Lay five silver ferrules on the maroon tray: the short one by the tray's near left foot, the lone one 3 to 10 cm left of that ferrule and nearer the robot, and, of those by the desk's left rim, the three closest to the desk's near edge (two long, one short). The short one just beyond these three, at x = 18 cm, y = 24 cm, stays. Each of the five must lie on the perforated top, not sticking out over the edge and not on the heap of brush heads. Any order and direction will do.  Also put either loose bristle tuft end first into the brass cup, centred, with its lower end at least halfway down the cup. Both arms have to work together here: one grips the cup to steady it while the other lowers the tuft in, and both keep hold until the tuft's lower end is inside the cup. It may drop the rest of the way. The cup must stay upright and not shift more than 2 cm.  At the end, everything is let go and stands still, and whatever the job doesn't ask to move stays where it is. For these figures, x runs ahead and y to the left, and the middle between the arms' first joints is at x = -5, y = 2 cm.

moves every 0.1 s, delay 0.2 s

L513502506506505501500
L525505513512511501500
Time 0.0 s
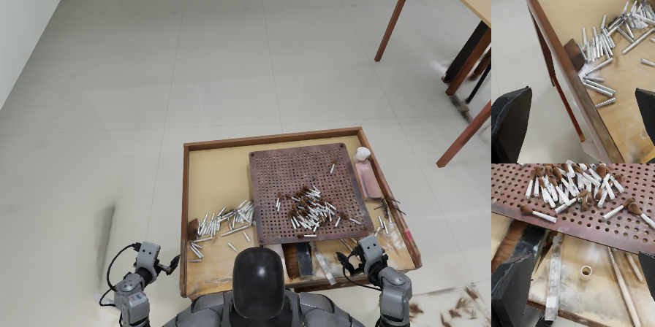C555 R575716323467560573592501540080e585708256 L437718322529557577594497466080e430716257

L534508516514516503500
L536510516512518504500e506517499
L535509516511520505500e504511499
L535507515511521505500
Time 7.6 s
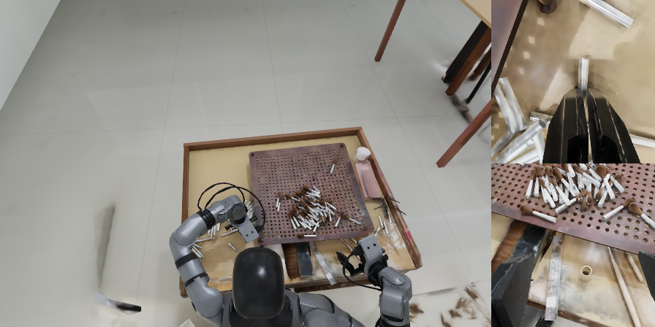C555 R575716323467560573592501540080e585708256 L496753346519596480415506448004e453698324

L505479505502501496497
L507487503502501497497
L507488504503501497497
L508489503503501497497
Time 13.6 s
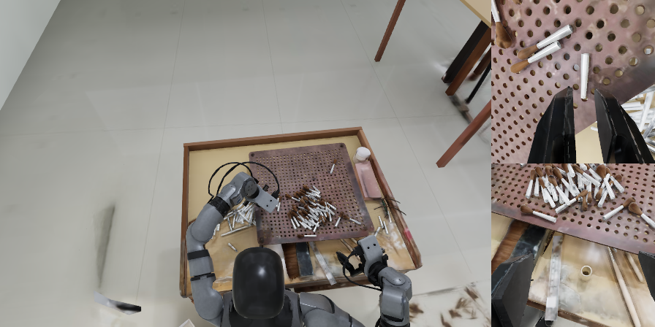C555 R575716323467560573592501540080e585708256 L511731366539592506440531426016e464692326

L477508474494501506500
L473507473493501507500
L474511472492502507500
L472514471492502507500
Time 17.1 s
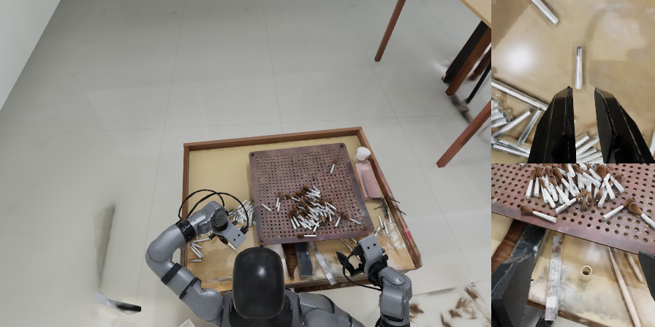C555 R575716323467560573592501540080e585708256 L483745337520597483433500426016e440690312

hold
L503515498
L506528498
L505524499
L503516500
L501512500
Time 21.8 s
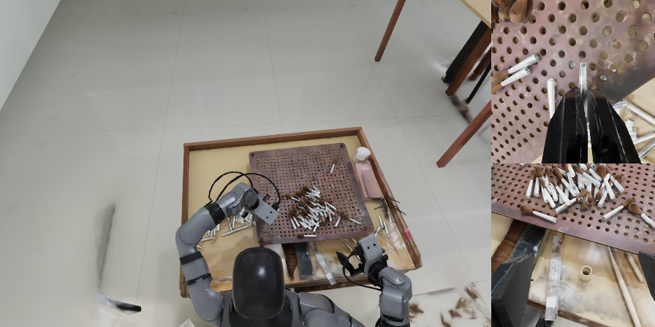C555 R575716323467560573592501540080e585708256 L516735358539592503438528427005e461690324

L502508507
L502508505501500500514
L500505504501500500512
L498500503501500500508
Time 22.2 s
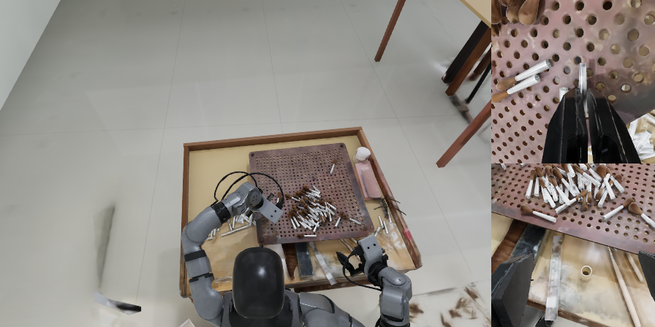C555 R575716323467560573592501540080e585708256 L518737360539592504439529427008e464692326

L498497502
L497488502
L496479502
L498482502
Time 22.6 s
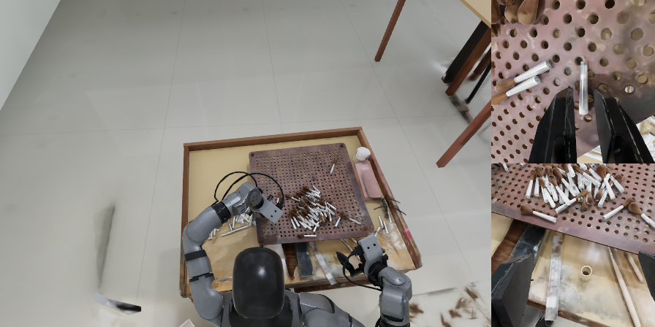C555 R575716323467560573592501540080e585708256 L518737360539592504438529427015e464692326

L499491501
L499497501
L499498502
L499498502
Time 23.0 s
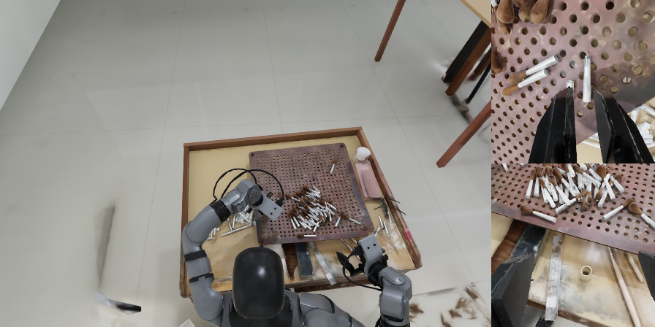C555 R575716323467560573592501540080e585708256 L517733361539592504438530427015e464691326

L499497502
L499498501
L499498501
L499498501
L499498501
L499498501
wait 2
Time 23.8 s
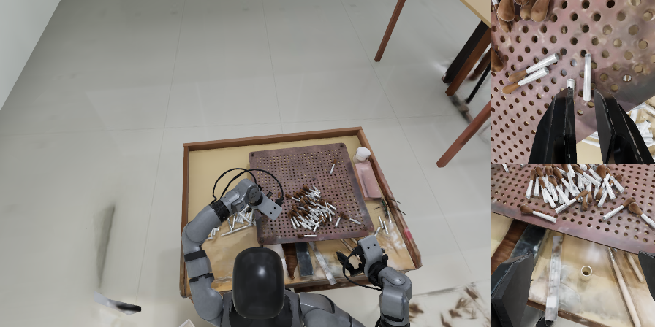C555 R575716323467560573592501540080e585708256 L517733361539592505439530427015e463691325

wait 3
L487500493500499501500
L474500485
L474502483499499501500
L476505479497496503500
L471506479496491506500
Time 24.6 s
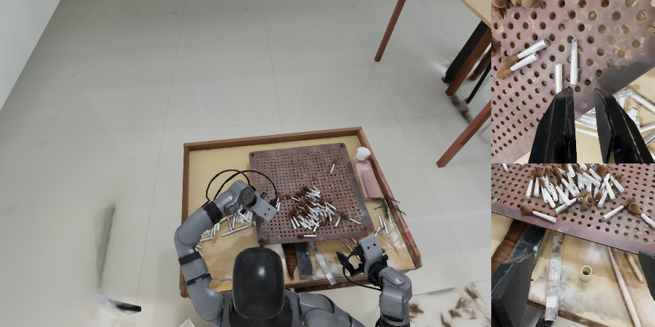C555 R575716323467560573592501540080e585708256 L509731358539592507441531426015e456689322

L464507477495488508500
L477508483495492506500
L477509483494492506500
L471509481494490506500e483504488
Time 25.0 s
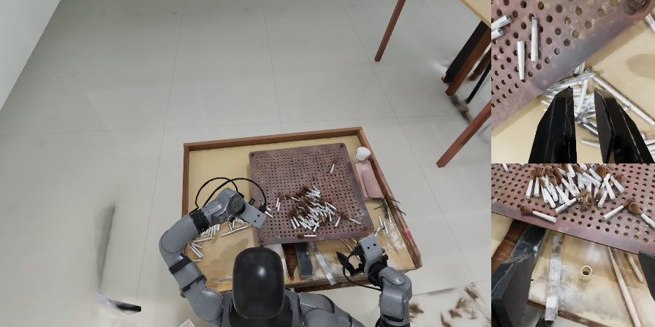C555 R575716323467560573592501540080e585708256 L500730352534594509448527419015e448687317

L463509477494488507500e478505483
L477507485496492505500
L479507485497493506500
L473509483497491506500
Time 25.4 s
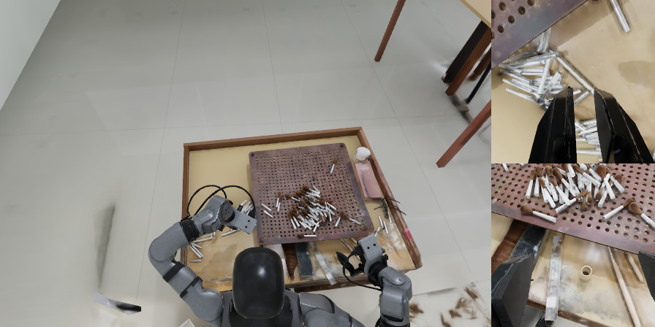C555 R575716323467560573592501540080e585708256 L489732346527596507457519411015e441687311

L465511479496488507500
L476511485495492506500
L476512484494492506500
L470513482494490507500
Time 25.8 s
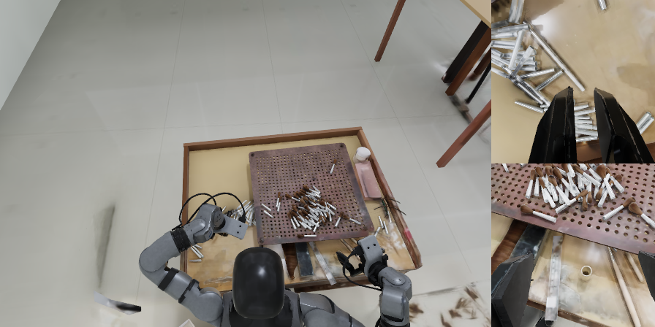C555 R575716323467560573592501540080e585708256 L481733341522597509466516407015e437688306

L463515478494488508500
L476513484495493506500
L475513484495492506500
L471514481494490507500
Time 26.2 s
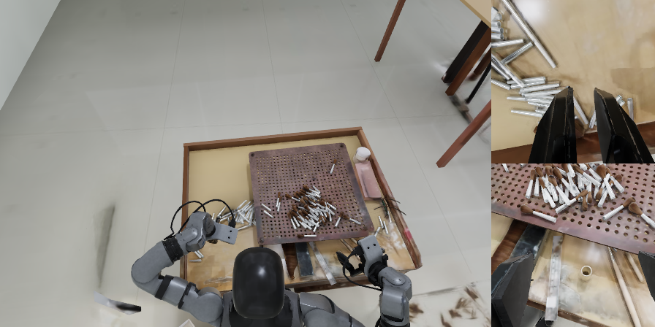C555 R575716323467560573592501540080e585708256 L470736335515599508478511403015e432689298

L466514479494488508500
L478512485495493506500
L482511488495495505500
L482512488495495504500
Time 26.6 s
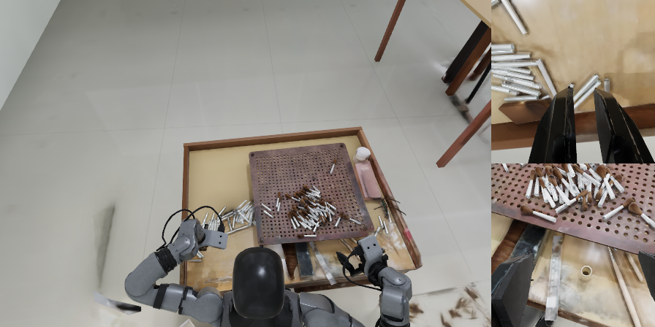C555 R575716323467560573592501540080e585708256 L461738330508599506489507401015e430692292

L481512487494494504500
L484512487494496504500
L488510490495497504500
L490510491495497503500
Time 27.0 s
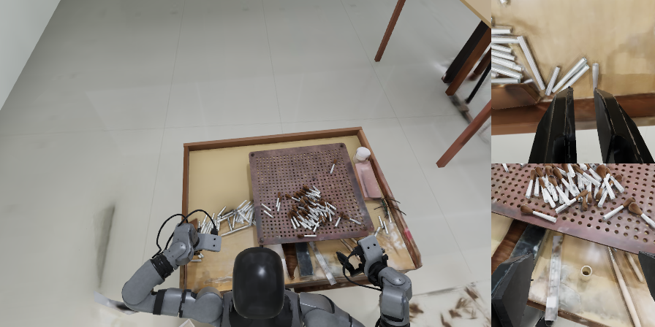C555 R575716323467560573592501540080e585708256 L456740327505600505496505400015e428694288

L492511492495498503500
L492512492495498503500
L493511492496498503500
L493511492496497502500
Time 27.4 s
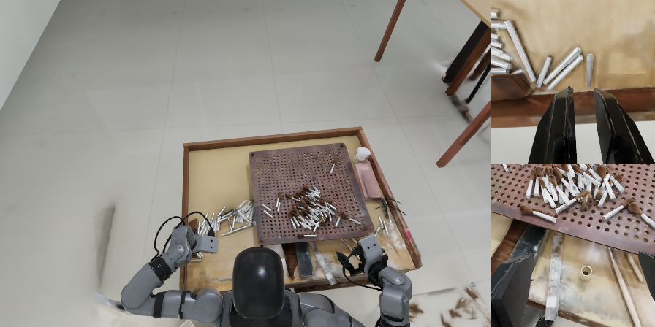C555 R575716323467560573592501540080e585708256 L454741326503600503498503400015e428695286

L493511492496497502500
L494510493495498502500
L496508494496499502500
L497507495496500502500
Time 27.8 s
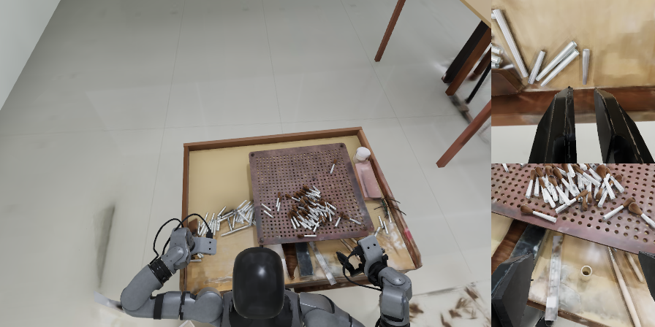C555 R575716323467560573592501540080e585708256 L452743325502600503501503400015e428695285

L497506495496500502500
L498506495496500501500
L498506494496500501500
L498506494496500501500
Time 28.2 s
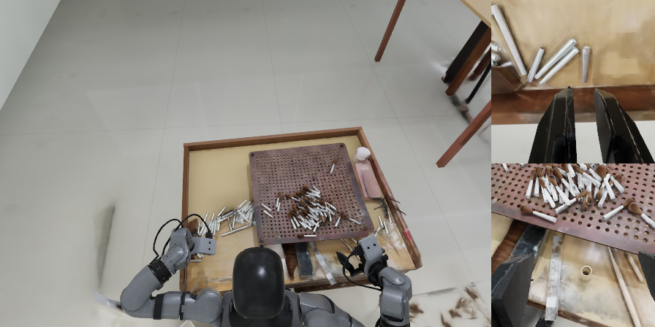C555 R575716323467560573592501540080e585708256 L452743325501600503501503400015e428695284

L498506495496500501500
L498506495496500501500
L498506495496500501500
L498506495496500501500
L498506495496500501500
L498506495496500501500
L499505496497500501500
